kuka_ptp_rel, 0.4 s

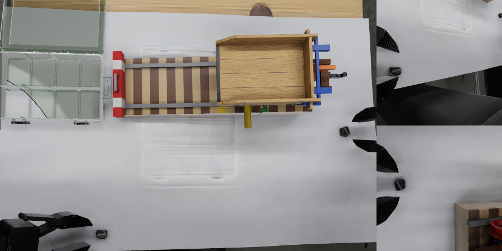R joints -79 -93 103 -108 -12 8 60, 325 -425 51, 0 25 -97, 100 0 0, 36. L joints -10 97 -65 -142 17 1 -20, 134 137 54, -3 -73 -69, -99 10 -6, 36. Camera 295 -1 699, 7 -10 -99, -1 -100 9

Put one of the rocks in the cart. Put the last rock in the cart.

R: GRIP(37.3)
L: PTP_REL {A1 0.43, A2 -1.34, A3 -0.33, A4 -0.43, A5 1.00, A6 3.46, A7 -0.56}
L: GRIP(37.1)
